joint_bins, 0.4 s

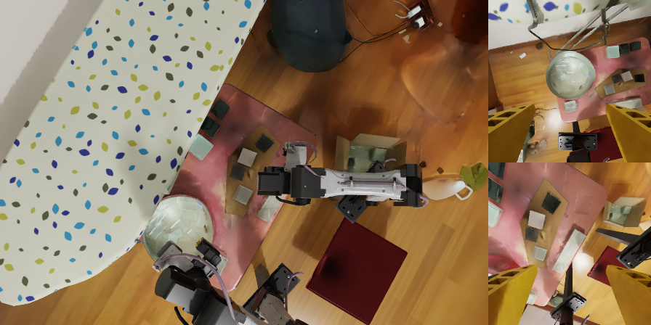R joints 42 90 85 -85 10 92, 220 -66 181, 12 -12 -99, -76 -64 -2, 94. L joints 13 76 97 -83 7 11, 272 276 307, 48 0 -88, 2 -100 1, 94. Camera 272 81 1304, 6 -8 -99, -72 -69 1

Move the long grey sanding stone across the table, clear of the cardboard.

136 141 111 151 116 167 255 128 128 128 128 128 128 255
